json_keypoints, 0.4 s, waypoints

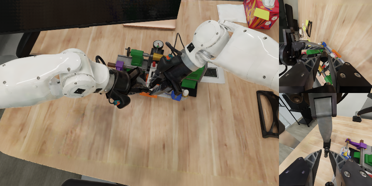R 408 -20 218, -30 61 -73, 92 38 -6, 21. L 401 20 238, 32 -60 -74, -31 67 -67, 20. Camera 81 -15 802, 47 6 -88, 13 -99 0
{"right": {"points": [444.6, -93.4, 305.2, 389.2, -27.6, 219.0, 427.1, -11.9, 216.4]}, "left": {"points": [362.7, 91.6, 326.3, 394.5, 33.3, 224.4, 406.7, 6.6, 251.1]}}

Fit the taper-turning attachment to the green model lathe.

{"right": {"points": [455.9, -116.4, 332.9, 401.2, -50.1, 246.8, 438.5, -34.8, 244.4]}, "left": {"points": [362.7, 91.6, 326.1, 397.4, 26.6, 230.9, 403.5, 13.1, 244.4]}}
